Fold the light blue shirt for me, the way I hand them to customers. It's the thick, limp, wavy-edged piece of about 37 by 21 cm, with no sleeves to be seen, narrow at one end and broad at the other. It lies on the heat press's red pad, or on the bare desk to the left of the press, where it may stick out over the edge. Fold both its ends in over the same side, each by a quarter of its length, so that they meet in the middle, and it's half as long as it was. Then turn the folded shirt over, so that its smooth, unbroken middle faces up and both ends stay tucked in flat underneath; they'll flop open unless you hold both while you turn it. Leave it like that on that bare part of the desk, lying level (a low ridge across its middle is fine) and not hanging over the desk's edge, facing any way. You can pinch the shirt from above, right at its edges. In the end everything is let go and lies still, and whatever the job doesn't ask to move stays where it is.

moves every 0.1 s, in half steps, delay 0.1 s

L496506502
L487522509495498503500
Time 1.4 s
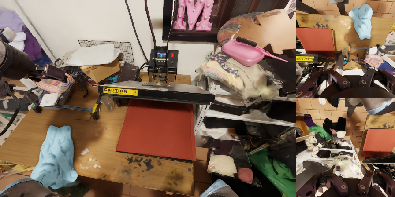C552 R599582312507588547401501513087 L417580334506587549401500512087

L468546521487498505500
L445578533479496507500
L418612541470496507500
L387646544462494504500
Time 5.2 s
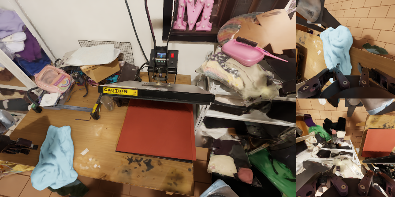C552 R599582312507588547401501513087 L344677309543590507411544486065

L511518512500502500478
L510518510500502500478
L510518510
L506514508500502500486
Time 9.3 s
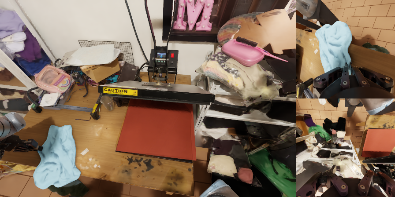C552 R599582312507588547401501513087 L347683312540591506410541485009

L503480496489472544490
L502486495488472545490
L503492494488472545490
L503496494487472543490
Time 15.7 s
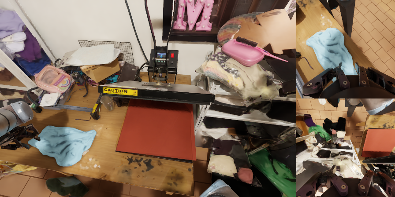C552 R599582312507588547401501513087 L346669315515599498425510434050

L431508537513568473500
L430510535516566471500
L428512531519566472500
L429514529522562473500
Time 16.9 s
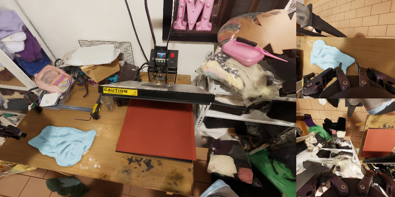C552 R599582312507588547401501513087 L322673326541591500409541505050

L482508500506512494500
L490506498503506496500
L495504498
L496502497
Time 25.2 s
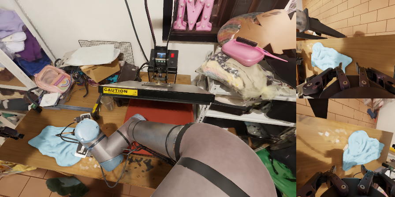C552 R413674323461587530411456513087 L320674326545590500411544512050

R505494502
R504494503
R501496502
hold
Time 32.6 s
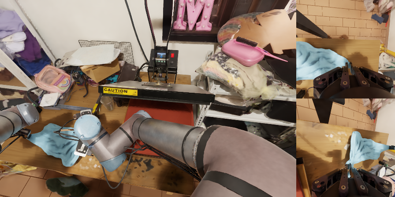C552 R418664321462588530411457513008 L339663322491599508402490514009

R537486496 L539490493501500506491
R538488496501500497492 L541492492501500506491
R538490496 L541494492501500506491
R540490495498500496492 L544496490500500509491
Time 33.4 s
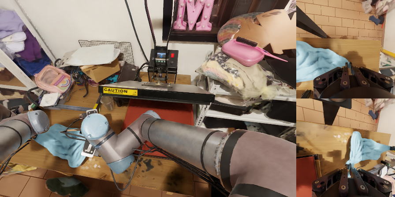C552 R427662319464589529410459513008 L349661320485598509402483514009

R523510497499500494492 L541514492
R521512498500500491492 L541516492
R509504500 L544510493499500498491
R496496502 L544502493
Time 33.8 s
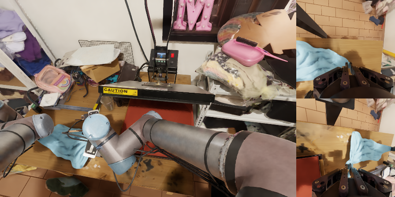C552 R430663319466590529409462513008 L354662320484598509403483514009

R488490502 L537496494500500496491
R473484505 L536492492
R467484506 L535488493499500494491
R463486506 L532488492
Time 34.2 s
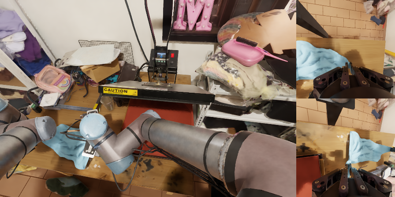C552 R429662319468590529408463513008 L359661319485598509402484514009

R467488506 L528488494
R467490506499500503492 L528490494498500492491
R467492506 L528494494498500488491
R467494506 L528494494496500484491
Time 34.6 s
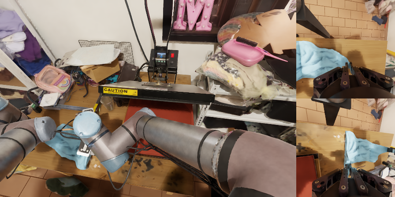C552 R425660319468590529408463513008 L362660318487599509402486514009

R468494503 L528494497498500483491
R471496504500500504492 L525496496498500483491
R474496502 L522496495499500485491
R477498503 L520498496498500488491
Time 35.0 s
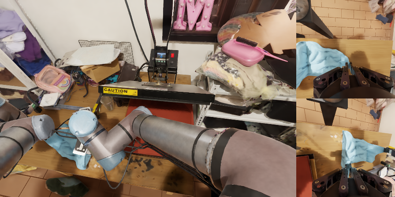C552 R421659320467590529408462513008 L366659318494600508401493514009

R477498503 L519498497499500489491
R480498504 L517500498497500490491
R480500504 L514500497498500492491
R481500503 L514500497498500492491
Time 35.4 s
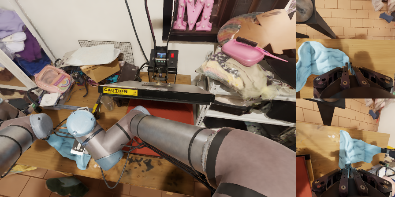C552 R419659320466589529409461513008 L368659318499600507401498515009

R483500502 L512500498498500492491
R485500501 L512500498499500494491
R488500502 L510500497499500494491
R488502502 L510502497499500494491
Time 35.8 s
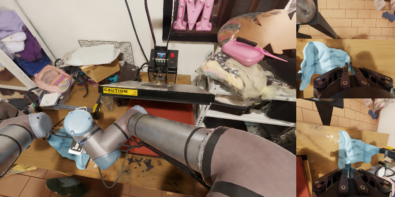C552 R417659320466589529409461513008 L370658317502600507401501515009

R489502501501500502492 L508502498
R490502503 L508502498
R490500503 L508502498500498496491
R490500503 L508502498500498496491
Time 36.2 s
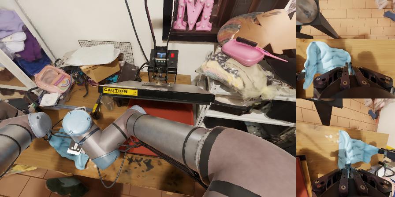C552 R416659321466589529409461513008 L371658317504600507401503515009

R490500503 L508500498499498494491
R489500501 L508500498
R488500502 L508500498
R489500501 L506500499498500496491
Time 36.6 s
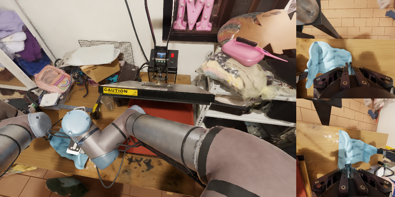C552 R415659321465589529409460513008 L372658317506600507401505514009

R489500501 L506502499
R492502502 L506502499498500496491
R494502501 L504502498
R495502503
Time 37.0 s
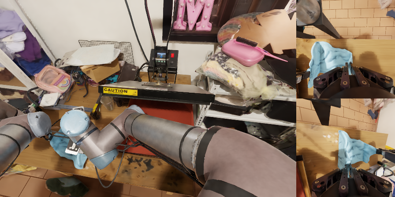C552 R414659321465589530409460513008 L373658317507600506401506514009

R496502502
hold
hold
hold
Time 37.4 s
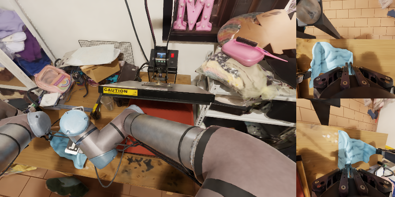C552 R413659321465589530409460513008 L373658317508600506401507514009

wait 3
R489502501499500503492 L509504500499500494491
R477506503 L515506499498500488491
R466508504501500506492 L521510498497500481491
R458510506501500506492 L526512498498500479491
R461510507501500506492 L524512499498500479491
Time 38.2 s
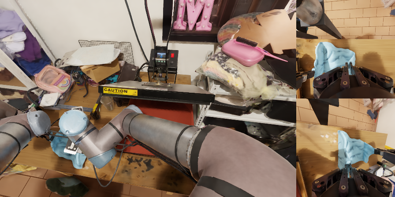C552 R411660321464589529410459513008 L374659317512599505402511514009

R460512505501500506492 L526514498499500476491
R458516506501500506492 L528516497497500472491
R458518506501500506492 L529518496496500471491
R463516506501500506492 L526516498497500472491
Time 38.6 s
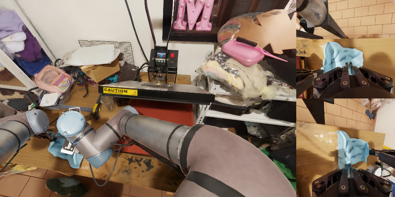C552 R406661322462588530411457513008 L377661316522597504403521514009

R464520505501500506492 L526520498496500475491
R466524504501500506492 L528524497497500477491
R466528504 L528530497498500479491
R468532503501500506492 L529532496497500477491
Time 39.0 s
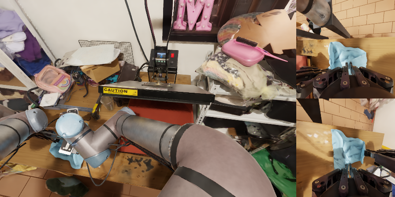C552 R402664323460587530412455513008 L381663316532595502406532513009

R469532505501500506492 L528534497497500472491
R477524503501500506492 L522528495498500479517
R486518503 L514520497499500485517
R492510502 L508510498498500492517
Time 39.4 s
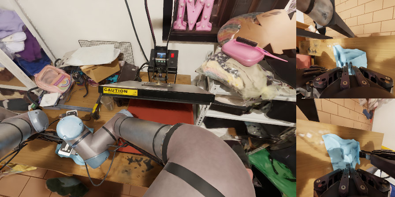C552 R399667323458585530413453513000 L384667316542591501410541513009

R496504500 L504506498500500496517
R500500500 L500500500500500500514
R500500500 L500500500
hold
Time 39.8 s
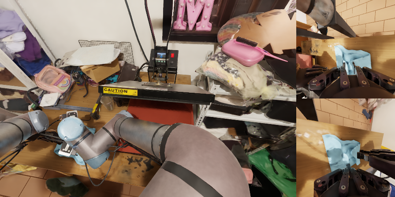C552 R398668324457585531413452513000 L384668315544590501411544513026

hold
hold
hold
hold
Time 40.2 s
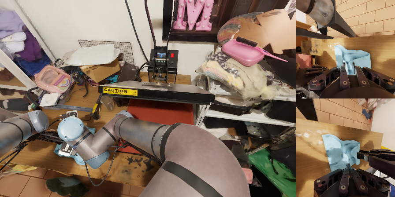C552 R398668324457585531413452512000 L384668315544590501411543513026

hold
hold
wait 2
R499500503501500493514 L489498501501500493504
R500500504501498486510 L477494503502500487500
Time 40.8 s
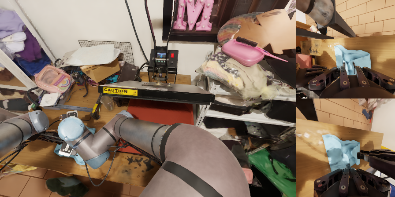C552 R398668323457585531413452513000 L384668315543590501411543513026

R498500505503498480510 L466492504506502481500
R497500506505496475510 L458490506507502478500
R498500505503496476500 L460490505507502478500
R497500506504496473508 L458490506508502477505
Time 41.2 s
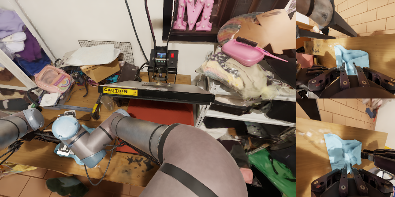C552 R398668324463588531410458512011 L381667316549587502414548514030

R497500506504496473510 L458492506507502476505
R495502507505496470510 L455492506508502473505
R495502507505496470510 L454492506508502473505
R496502509506496468514 L454494506509500470512
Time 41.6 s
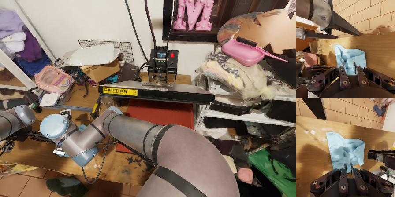C552 R398669325473591532406469510018 L376666316557582504419556517033

R496502509506496465510 L452496507509500470510
R497502511505496463510 L452498507510502468510
R496502509506496468510 L458498506508502473510
R494502510506496468508 L457500505510502472514
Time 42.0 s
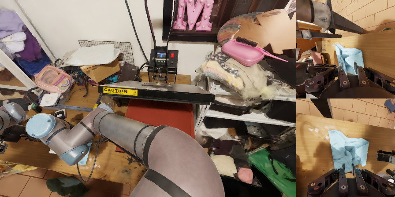C552 R398669326485593534402482508028 L371666317567574506427565520042

R494504510505496466505 L457500505509502470510
R495504512506496465505 L457502505511502469510
R494504510505496470505 L463502504508500473510
R494506510505496470507 L465502503508500473514
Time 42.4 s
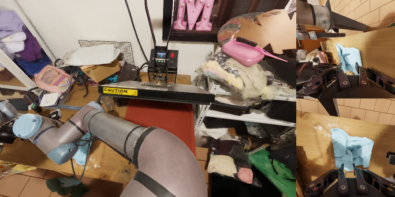C552 R397669328498594535400496506033 L366666318576565508435572523051

R494508510505496470505 L467504502509500475510
R494510510505496470505 L467504502509500475510
R494510510505496470505 L470506503507502476510
R496508509505496475500 L474504502507502478505
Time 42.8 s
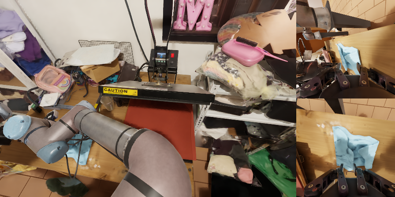C552 R397670329509592537400508504039 L362666318582556510443578526061

R495508507504498478505 L476506501506502481510
R495508507505498479505 L478506501506500481510
R493510508503498480505 L479506500506500481510
R493510508503498480505 L480506501507500483510
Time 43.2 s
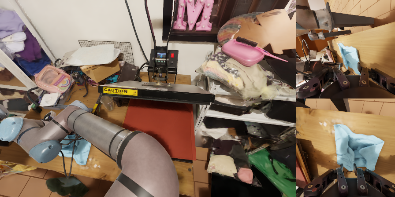C552 R396671330518590539402518503041 L359667318587549511450582529066

R495510507503498480500 L482506500505500484505
R495508507502498483500 L482506500506500486500
R497508506503498485500 L485506501504500486500
R496506505502498487500 L487506500503500489500
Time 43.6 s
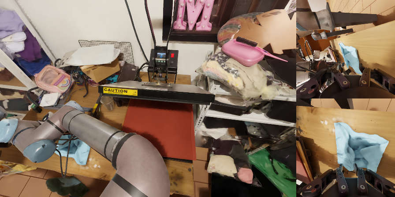C552 R396672331525588540403526503045 L357667318590543511456584531074

R496506505502498487505 L491504500502500492500
R496506505502498490505 L494502501
R496506505502498490505 L496502500
R496506505502498490505
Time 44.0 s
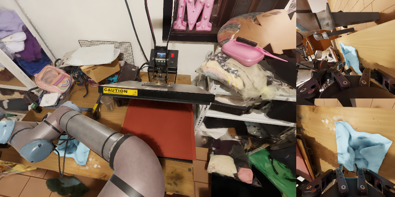C552 R396673332529587541405531502046 L356668318591539512459586532074

R496506505502498490500
R495506503502498490500
R495508503502498490500
R495508503502498490500
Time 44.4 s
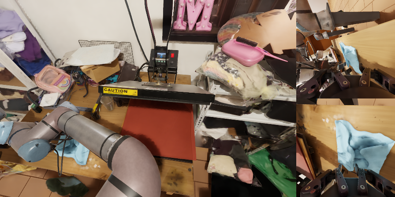C552 R395674332532585541406535502050 L356668318592538512460586532074

R496508505502500490500
R496506505503500489500
R496506505503500489500
R497506504503498489500
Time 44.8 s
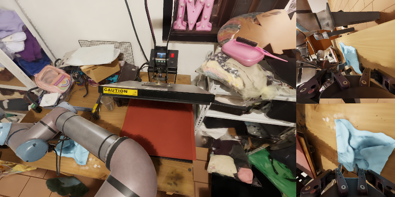C552 R395675333536583542408539502050 L356668318592538512460586532074

R496506502502498490500
R496504502501498493500
hold
hold
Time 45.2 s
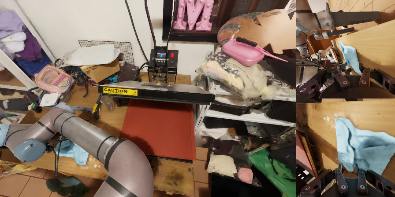C552 R395675333539582543409542502050 L356668318591539512460586532074

hold
hold
hold
hold
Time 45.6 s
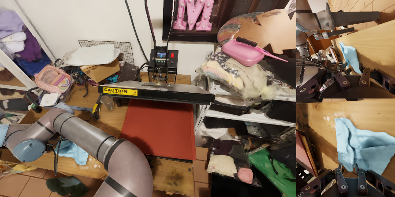C552 R395675333540581543410543501050 L356668318591539512460586532074

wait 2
R503512501
R505524502
R505528502
R510530502
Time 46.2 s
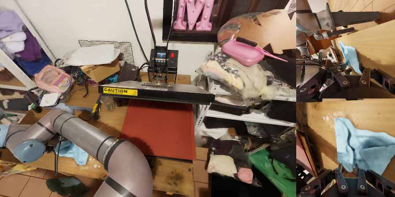C552 R395676333539581543410543501050 L356668318591539512460586532074

R515528503
R524520503
R531510504
R530488505501502497495
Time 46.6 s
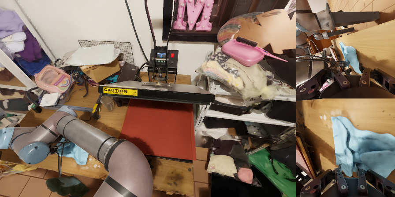C552 R396681333540581543410543501050 L356668318591539512460586532074

R529474503500502496495
R524466503501502493495
R524458503500500491486
R522454504501500488489
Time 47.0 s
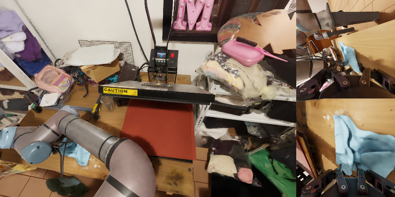C552 R399679333541580543411545501046 L356668318591539512460586532074

R522450504500500487491
R526450507500500487482
R531452506500500487487
R529460507501500488491
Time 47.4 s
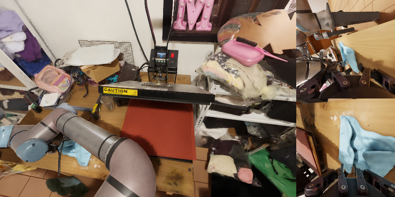C552 R402675333546578543413550501036 L356668318591539512460586532074

R522468507501502493491
R514476506
R509482504
R505486504
